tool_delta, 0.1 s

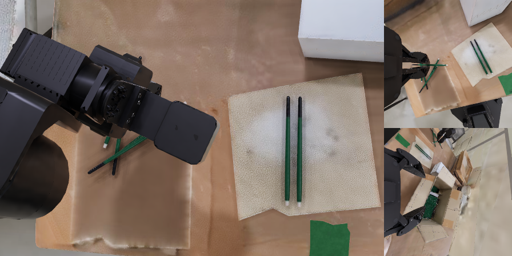R 242 456 67, -28 60 75, 94 1 34, 92. L -261 650 109, -8 100 4, -45 -1 -89, 5. Camera 698, -30 95 12, 95 30 0

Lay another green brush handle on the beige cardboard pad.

L506499498502501519495
